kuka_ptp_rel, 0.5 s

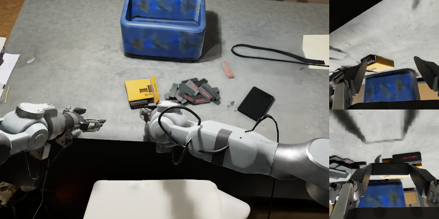R joints 16 66 -68 83 -59 11 -53, 674 -5 51, 69 14 -71, -11 99 9, 62. L joints -49 -45 112 -94 71 -10 5, 632 190 78, 60 -36 -71, 51 86 0, 74. Camera 145 1 850, 55 -5 -83, -3 -100 4

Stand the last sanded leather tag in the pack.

R: PTP_REL {A1 -1.24, A2 7.33, A3 -0.60, A4 -6.64, A5 -3.62, A6 2.91, A7 0.37}
R: GRIP(51.8)
L: PTP_REL {A1 0.35, A2 3.77, A3 1.45, A4 6.90, A5 14.05, A6 3.64, A7 -20.59}
L: GRIP(74.7)
